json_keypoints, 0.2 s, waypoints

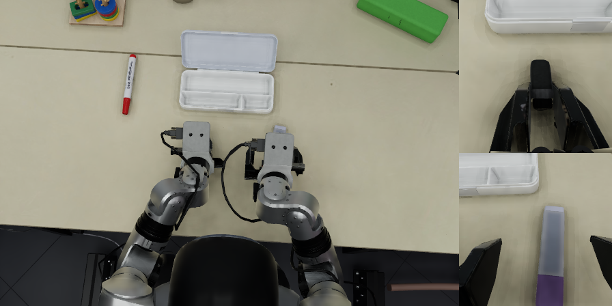R 312 -70 58, 78 1 -63, 1 -100 1, 74. L 335 78 16, 75 4 -66, 4 -100 -1, 17. Camera 66 -3 933, 25 2 -97, 8 -100 0
{"right": {"points": [218.4, -70.6, 134.1, 310.9, -22.9, 58.1, 312.2, -116.7, 58.8]}, "left": {"points": [244.2, 74.2, 94.2, 335.5, 60.1, 15.4, 334.1, 96.6, 15.7]}}

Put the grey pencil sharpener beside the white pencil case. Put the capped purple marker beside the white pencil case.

{"right": {"points": [218.5, -70.8, 134.2, 310.9, -23.0, 58.2, 312.3, -116.7, 58.8]}, "left": {"points": [244.4, 74.7, 86.9, 335.5, 70.2, 8.3, 334.4, 90.2, 8.4]}}
